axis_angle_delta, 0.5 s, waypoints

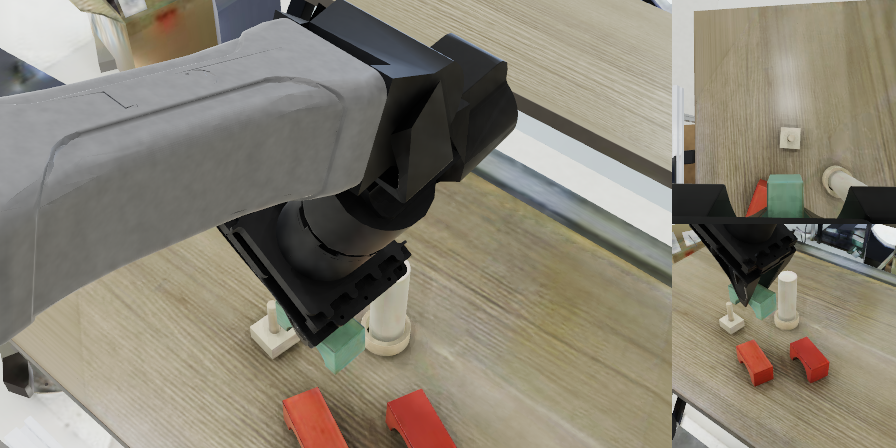R 236 33 109, 6 47 -88, 100 -10 2, 27. Camera -18 -200 621, 49 42 -76, 65 -76 0

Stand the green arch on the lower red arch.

position: 1.5 -6.5 -0.6; rotation: -0.01 0.03 -1.00 14.9; gripper: 1.9
